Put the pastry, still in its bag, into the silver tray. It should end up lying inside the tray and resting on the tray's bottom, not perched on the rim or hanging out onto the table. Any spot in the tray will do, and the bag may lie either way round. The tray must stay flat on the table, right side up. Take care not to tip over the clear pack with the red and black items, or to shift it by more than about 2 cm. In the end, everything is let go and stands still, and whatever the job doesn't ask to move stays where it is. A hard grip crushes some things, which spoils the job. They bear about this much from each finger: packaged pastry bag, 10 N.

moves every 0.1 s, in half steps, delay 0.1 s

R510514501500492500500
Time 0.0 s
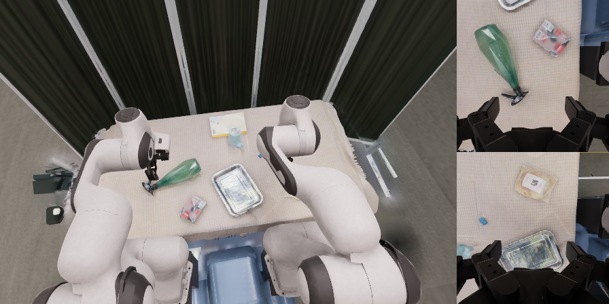C558 R545721376502600499509499400085e554634259 L420719366499600499507499400085e430635248

R520530501500486500500
R536554501500472500500
R550576501500462500500
R542568500498468500500
R542572500498464500500
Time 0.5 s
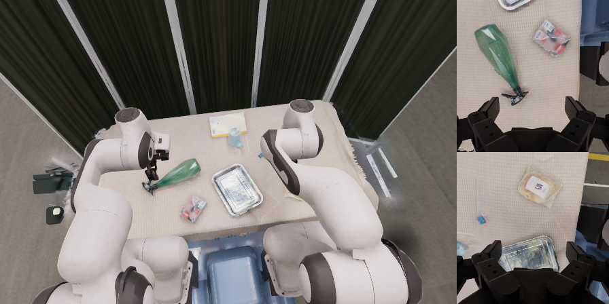C558 R550726376501600499521499402085e555634260 L420719366499600499507499400085e430635248

R542574502500458498500
R546580502500450498500
R546584500500448500500
R545586498498446500500
R540584499498446500500
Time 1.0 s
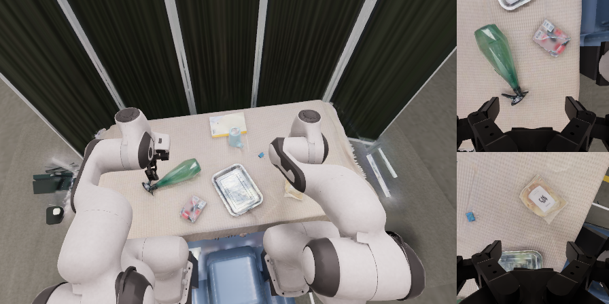C558 R558739377501600500546500411085e557632266 L420719366499600499507499400085e430635248

R538584501498446500500
R534584501498446500500
R534586501498444500500
R532586500498444500500
R530590500498444500500
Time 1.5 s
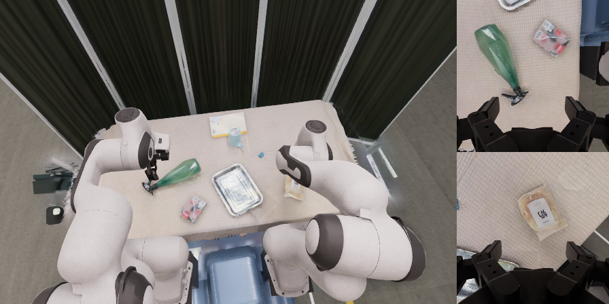C558 R566753377500600501572500431085e560629275 L420719366499600499507499400085e430635248

R530592500498446500500
R526594502498448498500
R524590501498452498500
R518580500498458498500
R512570500496466497500
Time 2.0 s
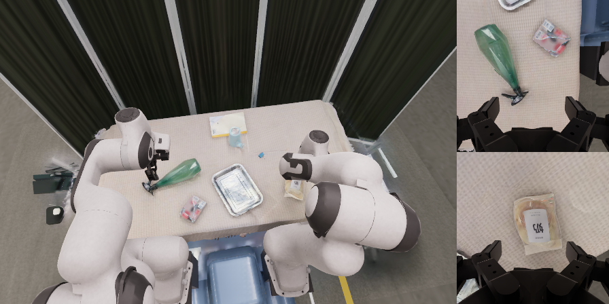C558 R572767377500600501590501457085e561627290 L420719366499600499507499400085e430635248

R506558499498474498500
R502548500498480500500
R500542500498484500500
R500536500498486500500
R500528500498488500500
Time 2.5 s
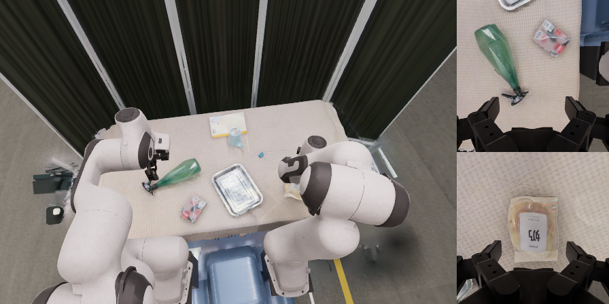C558 R573775377501600501595500470085e560627302 L420719366499600499507499400085e430635248

R500526502500490500500
R500526502500490500500
R500528502500492500500
R500524500498494500500
R500520500
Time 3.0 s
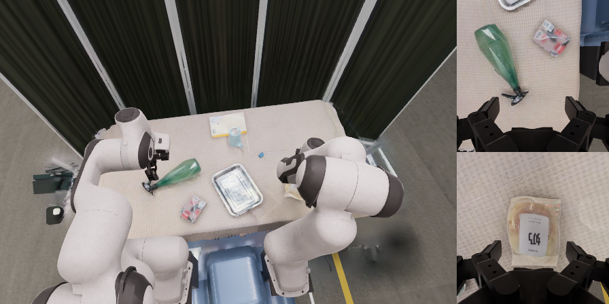C558 R573779377500600501597500475085e559628306 L420719366499600499507499400085e430635248

R500514500
R500510502
R502508502
R502508502
R502506502
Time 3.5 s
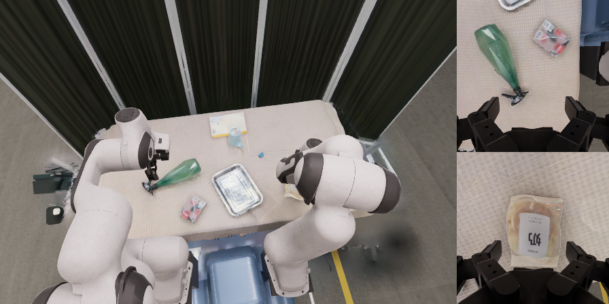C558 R573780377500600500597500476085e559628308 L420719366499600499507499400085e430635248

R500506502
hold
hold
hold
hold
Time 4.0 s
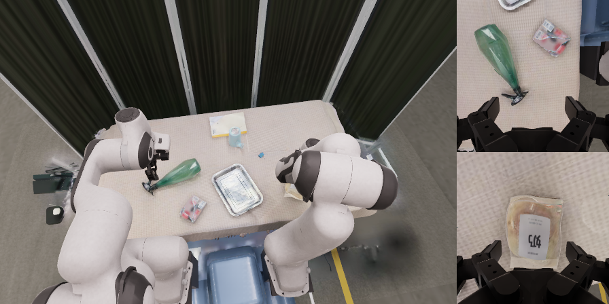C558 R573781377501600500597499477085e558629310 L420719366499600499507499400085e430635248

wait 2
R500514498
R498528498
R498542498
R499548494
R499546496
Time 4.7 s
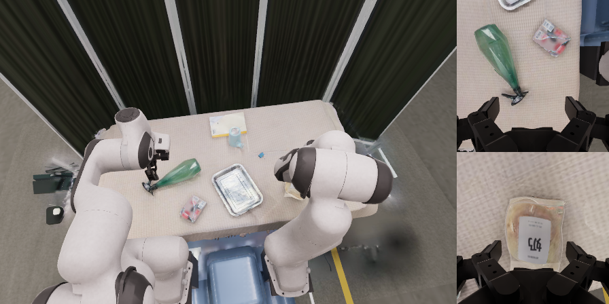C558 R573784377499600501597501476085e556629314 L420719366499600499507499400085e430635248

R498540498
R498532502
R502526502
R504522503
R504518501
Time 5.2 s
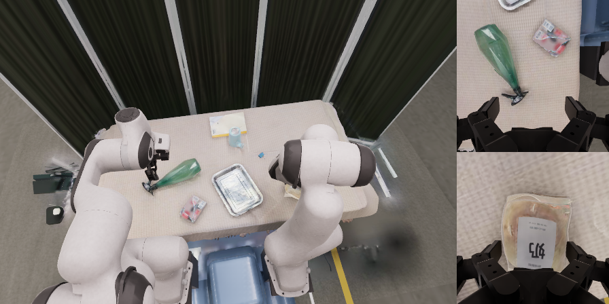C558 R573790377501600500597499477085e552632323 L420719366499600499507499400085e430635248

R504514501
R502514500
R502512502
R502510502
R502508502
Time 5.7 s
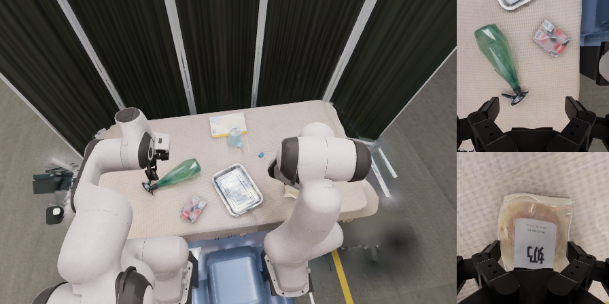C558 R573792377501600500597499477085e551634327 L420719366499600499507499400085e430635248

R502506500
R500504500
hold
hold
hold
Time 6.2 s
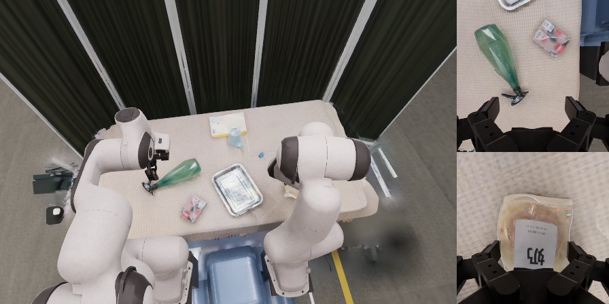C558 R573793377501600500597499477085e551634327 L420719366499600499507499400085e430635248

hold
hold
hold
hold
R500500500500498500494
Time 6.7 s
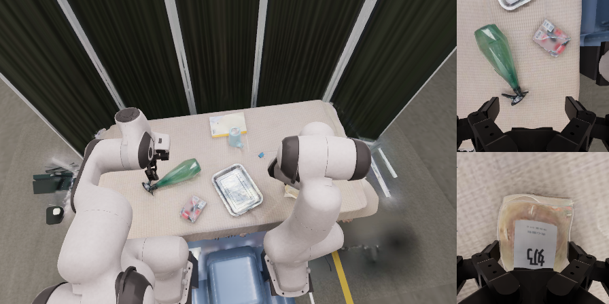C558 R573793377501600500597499476085e552634328 L420719366499600499507499400085e430635248

R500500500500498500494
hold
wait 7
R500490500
R500478500
R494452499
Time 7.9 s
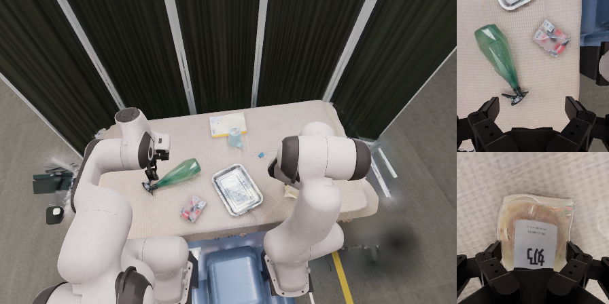C558 R573793377501600500598499478079e552634327 L420719366499600499507499400085e430635248

R482428498500498502500
R446420495501494504500
R413422490503490508500
R393432483503488508500
R386452480501484508500
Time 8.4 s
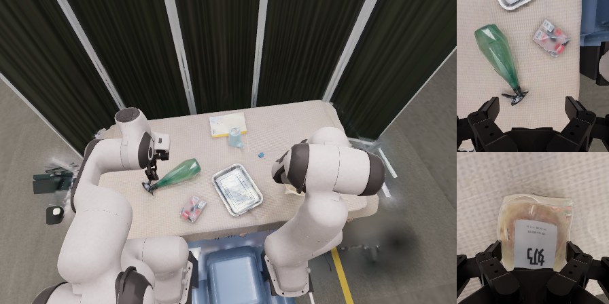C558 R571784379504600500599496485079e555630317 L420719366499600499507499400085e430635248

R384468480499482506500
R384480480499482506500
R408486481497486504500
R410490482497486504500
R407488483498484502500
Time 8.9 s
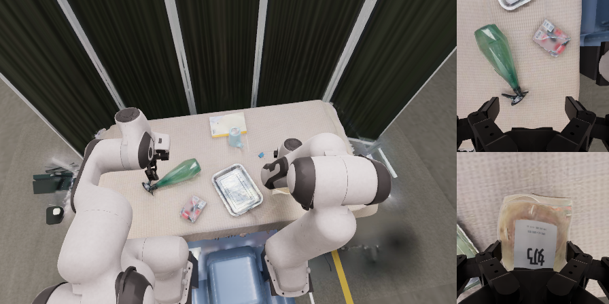C558 R552781378501600501600499499079e554628309 L420719366499600499507499400085e430635248

R397488484498482502500
R413488484497486504500
R413490484497486504500
R411490486497484504500
R401490488498480502500
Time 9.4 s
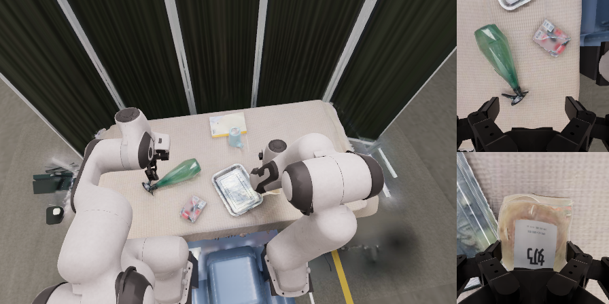C558 R537781377501600502599499513079e551628310 L420719366499600499507499400085e430635248

R418490493498484502500
R416494493496484501500
R414496494496484499500
R408500493496482499500
R408504495496482499500
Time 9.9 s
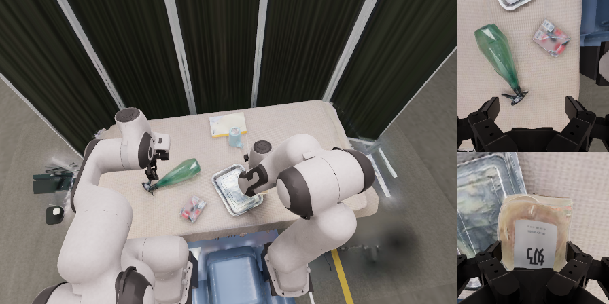C558 R522780376500600502597499526079e547628310 L420719366499600499507499400085e430635248

R416508495496484499500
R430510496496486499500
R450508497496490499500
R460506499496494499500
R466506499496496499500
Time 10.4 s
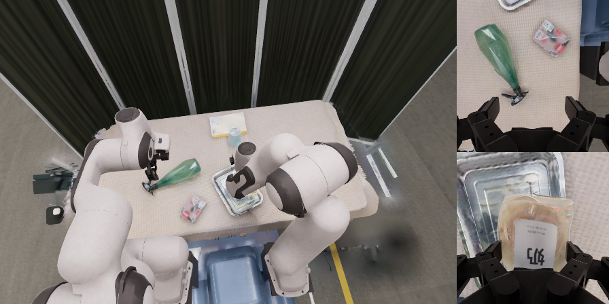C558 R508781376500600502593499536079e541630313 L420719366499600499507499400085e430635248

R468504500498496500500
R470504498
R470504498498496500500
R476502497
R478500499
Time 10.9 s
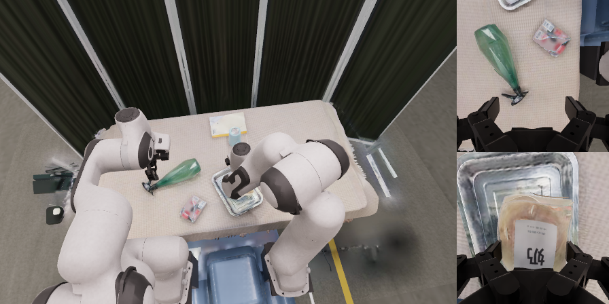C558 R504783376501600501592499539079e538631315 L420719366499600499507499400085e430635248

R478502499
R476500499498498502500
R480500499
R484498498
R488496498
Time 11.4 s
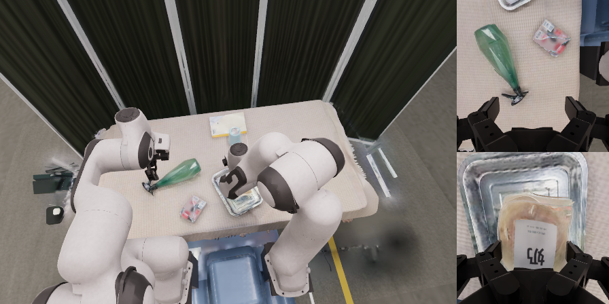C558 R502784376500600501591499541079e536631316 L420719366499600499507499400085e430635248

R490494499
R492494499
R492494499
R492494497
R496496497
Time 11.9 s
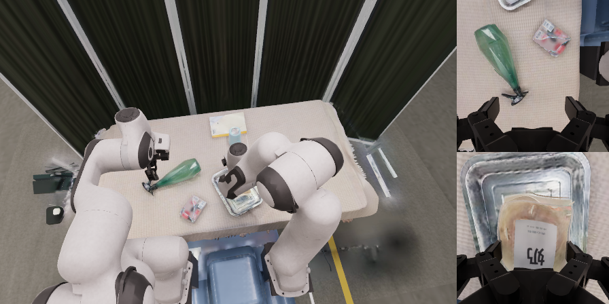C558 R501784376500600501591500541079e536632317 L420719366499600499507499400085e430635248

R500496498
R504496499
R506496501
R504496501
hold
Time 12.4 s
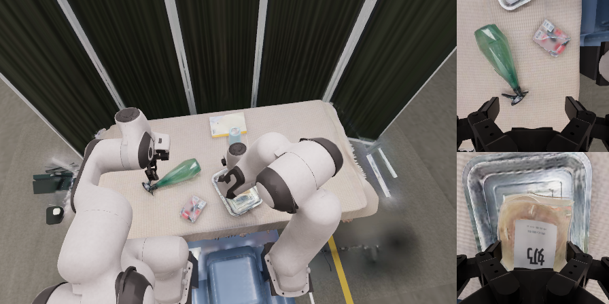C558 R500784376500600500591500540079e535632316 L420719366499600499507499400085e430635248

R500496498
R498496498
hold
hold
hold
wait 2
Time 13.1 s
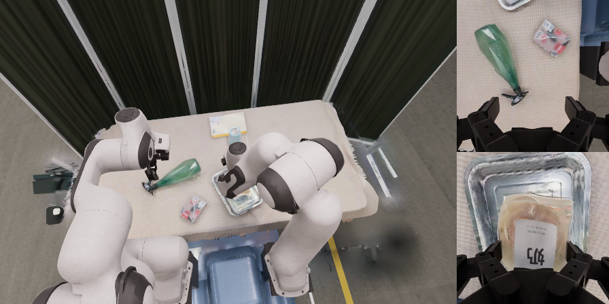C558 R500783376500600500591500541079e536631316 L420719366499600499507499400085e430635248

hold
R502514498
R502524498
R502526498
R500532500
R498536502
R497536504
R497538506
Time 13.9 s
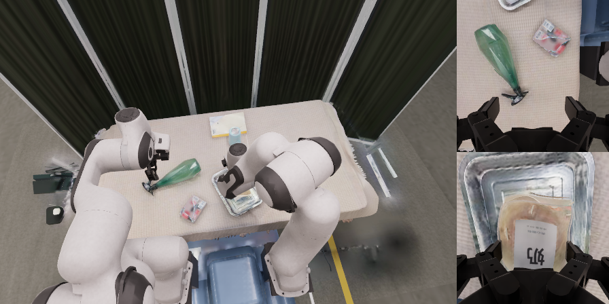C558 R501786375500600499591500541079e534632317 L420719366499600499507499400085e430635248

R497536508
R497536510
R496530512
R498524514
R498518514
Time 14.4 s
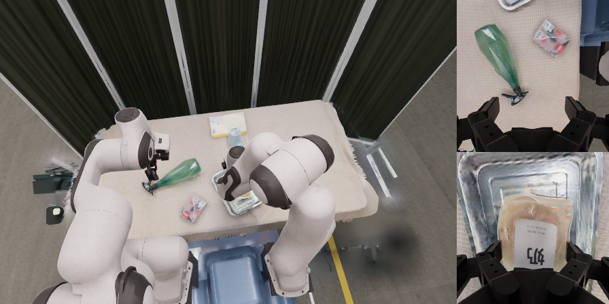C558 R501789374501600499591500541079e532633320 L420719366499600499507499400085e430635248

R498516516
R498514516
R498514516
R498514512
R499512508
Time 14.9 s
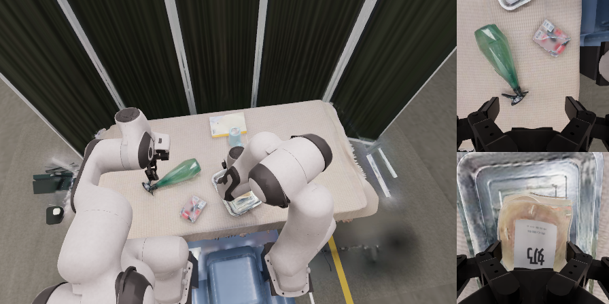C558 R501790375500600500591500541079e531634321 L420719366499600499507499400085e430635248

R497506504
hold
hold
hold
hold
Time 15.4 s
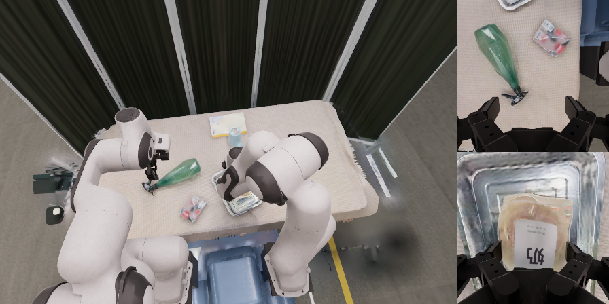C558 R500792376500600500591500541079e530635323 L420719366499600499507499400085e430635248

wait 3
R500496498
R500496498
R500498498
R500498498500502500506
R502498498500502500506
R500498498
R503498496
R503500496
R503500496
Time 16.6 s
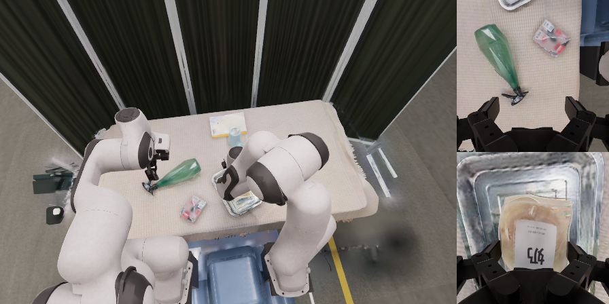C558 R500791376500600500591500541085e530635323 L420719366499600499507499400085e430635248

R503500496
R503500496
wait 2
R500490500
R500482500
R500460500
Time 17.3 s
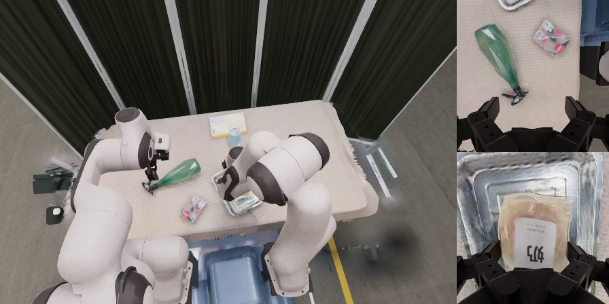C558 R500791376500600500592500540085e531634322 L420719366499600499507499400085e430635248

R500440498
R501412496
R501390494
R501390492
R503398492
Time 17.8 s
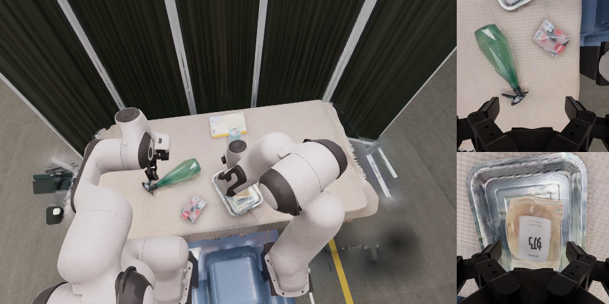C558 R500779377500600500592500539085e538630314 L420719366499600499507499400085e430635248

R505424491
R507446491
R509472493
R511488495
R510498499
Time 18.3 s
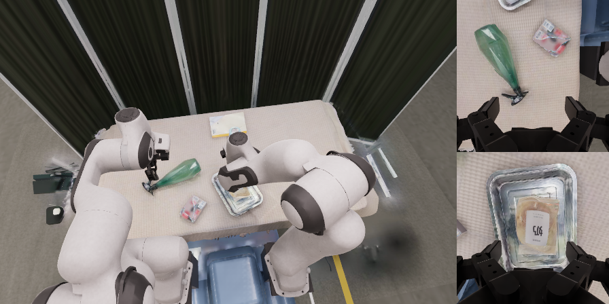C558 R499766376498600500592502539085e548627303 L420719366499600499507499400085e430635248

R508502501
R508502501
R508500503
R506500503
hold
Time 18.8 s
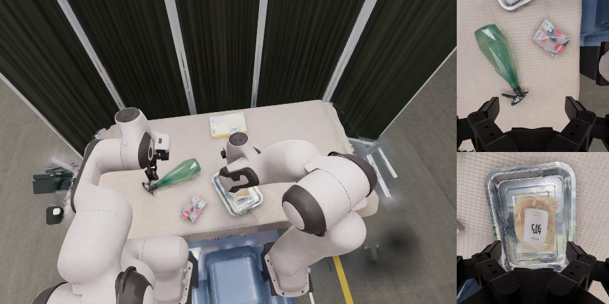C558 R500766375499600500592501540085e549627302 L420719366499600499507499400085e430635248

hold
hold
hold
R498498502
hold
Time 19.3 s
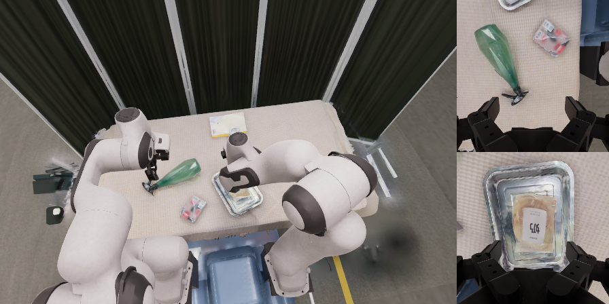C558 R501766375500600500592500540085e549627302 L420719366499600499507499400085e430635248

hold
hold
hold
hold
hold
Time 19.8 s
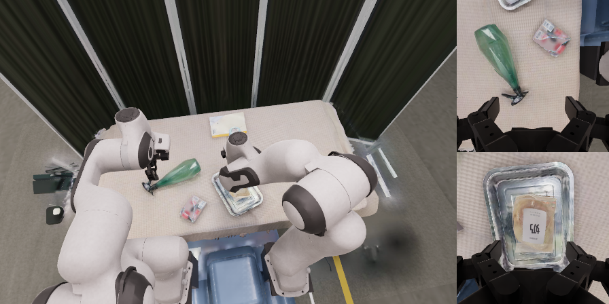C558 R501766376500600500592500540085e549627302 L420719366499600499507499400085e430635248

hold
hold
hold
hold
hold
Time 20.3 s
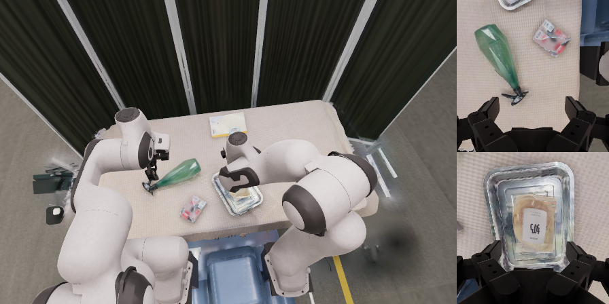C558 R500766375500600500592500540085e549627302 L420719366499600499507499400085e430635248

done
